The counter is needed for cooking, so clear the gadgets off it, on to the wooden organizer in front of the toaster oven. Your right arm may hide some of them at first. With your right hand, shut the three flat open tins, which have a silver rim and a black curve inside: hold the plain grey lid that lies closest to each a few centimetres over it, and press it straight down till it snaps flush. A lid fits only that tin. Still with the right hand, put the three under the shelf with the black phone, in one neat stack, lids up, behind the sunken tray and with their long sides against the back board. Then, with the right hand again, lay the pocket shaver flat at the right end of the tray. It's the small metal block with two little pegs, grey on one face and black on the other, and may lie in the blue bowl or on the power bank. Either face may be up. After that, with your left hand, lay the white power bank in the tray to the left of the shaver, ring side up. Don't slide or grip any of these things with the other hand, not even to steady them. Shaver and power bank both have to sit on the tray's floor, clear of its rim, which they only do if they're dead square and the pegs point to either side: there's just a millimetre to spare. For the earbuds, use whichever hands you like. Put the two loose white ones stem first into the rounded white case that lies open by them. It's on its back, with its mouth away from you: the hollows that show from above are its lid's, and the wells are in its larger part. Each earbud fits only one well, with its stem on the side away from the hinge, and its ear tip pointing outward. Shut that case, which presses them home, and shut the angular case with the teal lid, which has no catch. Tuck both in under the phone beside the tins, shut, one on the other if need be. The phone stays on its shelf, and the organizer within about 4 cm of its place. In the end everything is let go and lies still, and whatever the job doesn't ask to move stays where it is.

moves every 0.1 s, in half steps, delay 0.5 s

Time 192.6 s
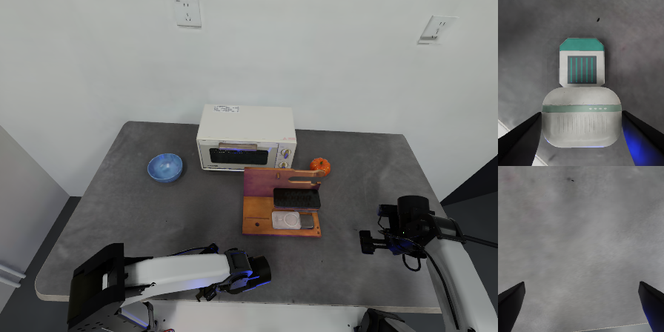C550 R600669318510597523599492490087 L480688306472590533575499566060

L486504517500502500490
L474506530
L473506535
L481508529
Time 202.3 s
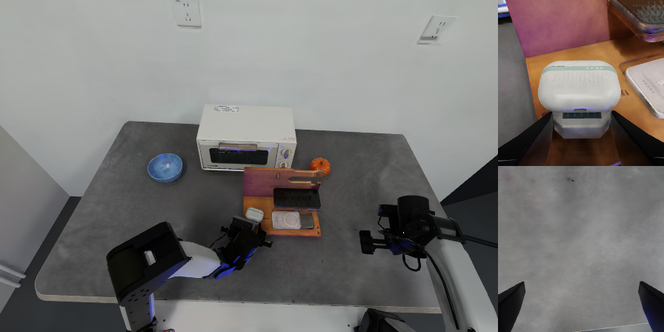C550 R600669318510597523599492490087 L508690349529547583594499467044

hold
hold
L506504525
L511510552
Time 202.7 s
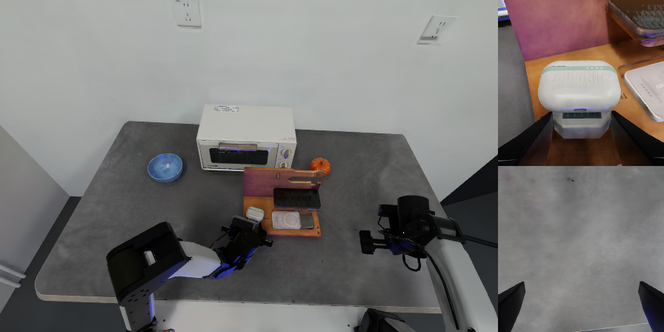C550 R600669318510597523599492490087 L508690349529546584594499467044

L513512568
L514512566
L525512555
L536512543
L544512523
L546510510
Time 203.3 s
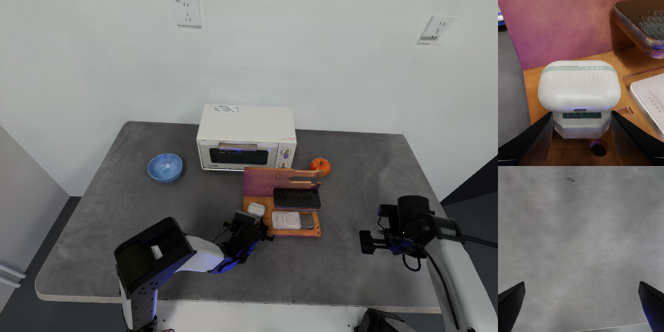C550 R600669318510597523599492490087 L510691357528546584595500469044

L544508500
L541508498
L538508498
L537508496
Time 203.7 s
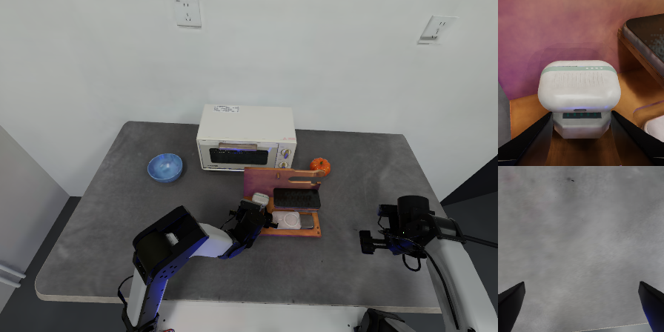C550 R600669318510597523599492490087 L516692367529545584595499468044

L523506497
L517508497
L517508500
L518506498
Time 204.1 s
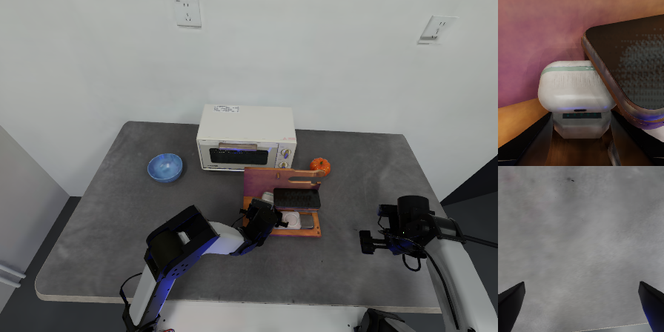C550 R600669318510597523599492490087 L524693367530546584594500467044

L516506498
L508506500
L510508498
L511510497
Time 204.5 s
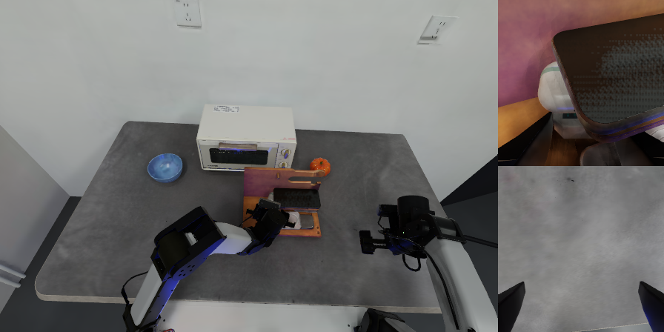C550 R600669318510597523599492490087 L529693367529546584594500467044

L514510497
L507508498
L501508499
L499506499
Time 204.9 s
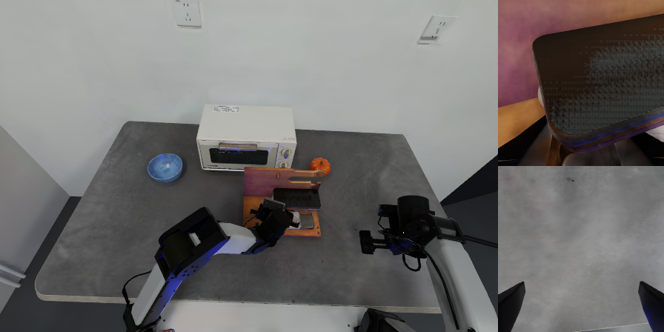C550 R600669318510597523599492490087 L532693367529546584594500467044

L499506499
L499506499
L499506499
L500506500
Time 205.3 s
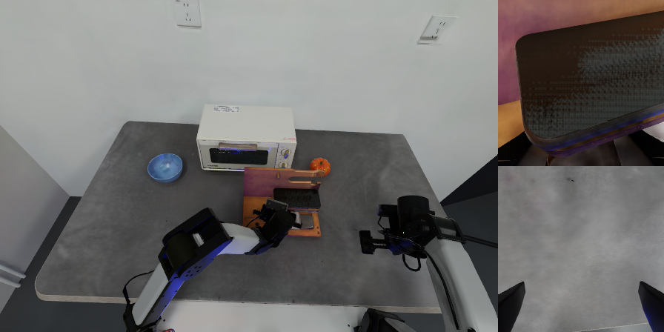C550 R600669318510597523599492490087 L534693366530546584594500467044

L499506499
L499506499
L499504499
L499504499
L499504499
L499504499
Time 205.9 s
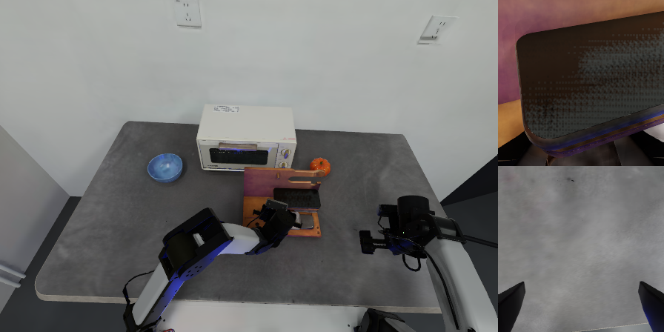C550 R600669318510597523599492490087 L534693366529546584595499467044

L499504499
hold
hold
hold
L500504500499500501514
L500502500499500501511
L499502499499500501509
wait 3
L495496479
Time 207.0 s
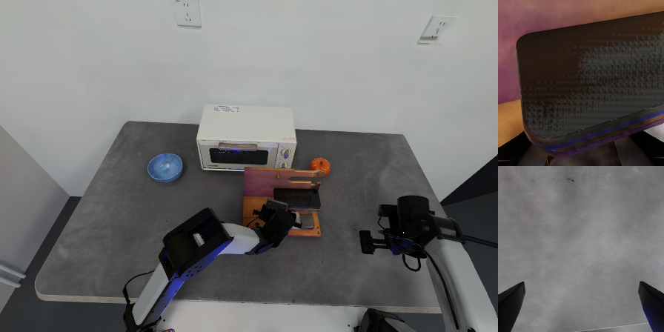C550 R600669318510597523599492490087 L533694366529547584595500468053

L488492458
L482488441
L479484438
L476472441
L477462443
L479462450
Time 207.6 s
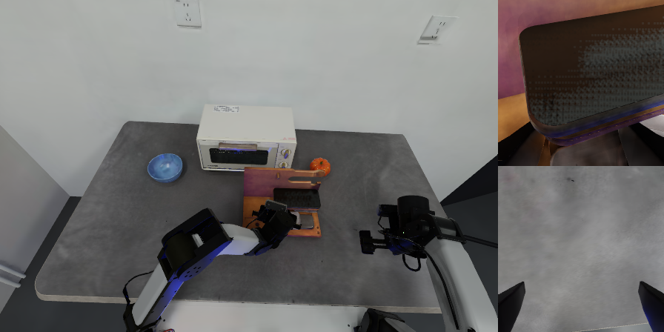C550 R600669318510597523599492490087 L532694363529547583594500467053

L485478472
L487482479
L487482476
L489476473
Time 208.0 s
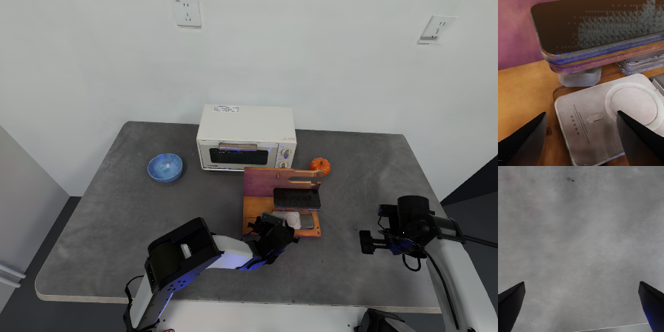C550 R600669318510597523599492490087 L529690350530548583594500466053

L490480479
L491484486
L491486489
L493486490
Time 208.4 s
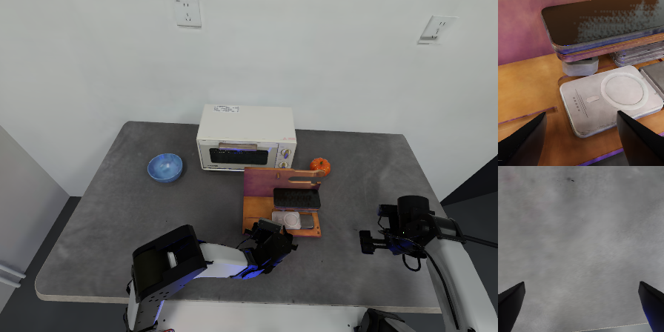C550 R600669318510597523599492490087 L526687344530548583594500466053

L493486490
L493486490
L494488492
L494488494
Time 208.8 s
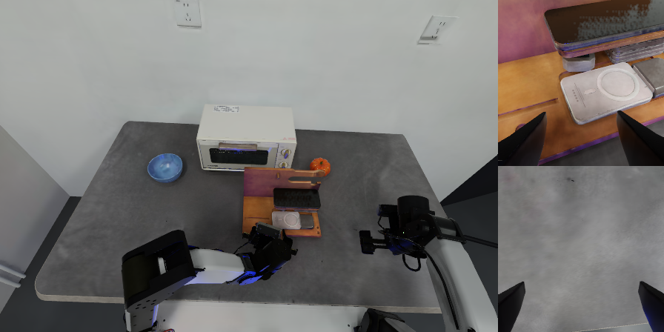C550 R600669318510597523599492490087 L525685341530548583594500466053

L497490497
L497492500
L497494503
L497492503
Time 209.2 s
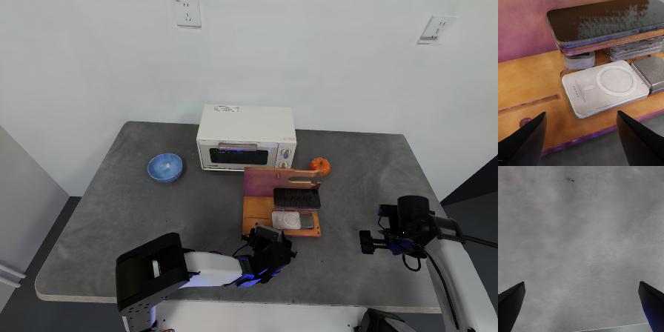C550 R600669318510597523599492490087 L524683338530548583594500466053

L497492503
L499492501
L499494501
L500496500
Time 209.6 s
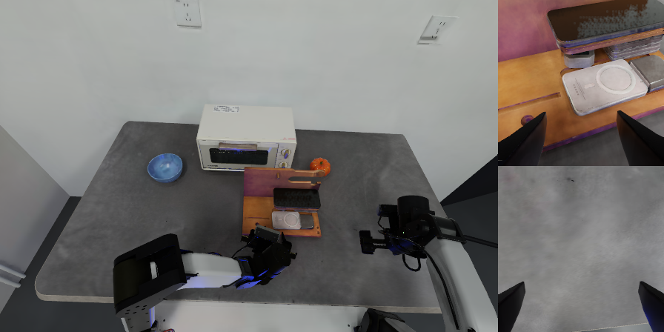C550 R600669318510597523599492490087 L524683338529548583594500466053

hold
hold
hold
hold
hold
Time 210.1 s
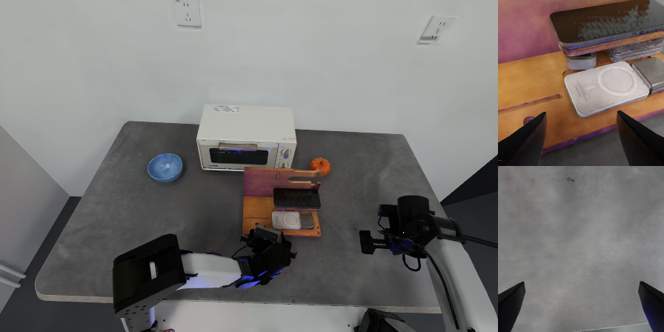C550 R600669318510597523599492490087 L524682338529547584595500467053

hold
hold
hold
hold
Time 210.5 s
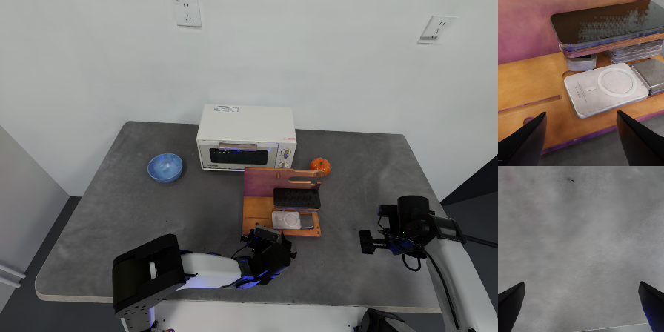C550 R600669318510597523599492490087 L524682338529546584595500467053

hold
hold
hold
hold
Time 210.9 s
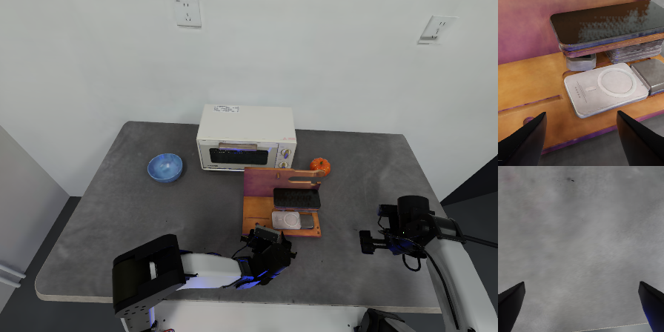C550 R600669318510597523599492490087 L524682338529546584595500467053

hold
hold
hold
hold
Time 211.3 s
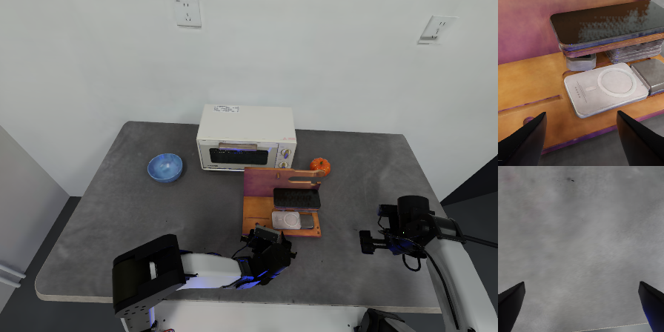C550 R600669318510597523599492490087 L524682338529546584595500467053

done
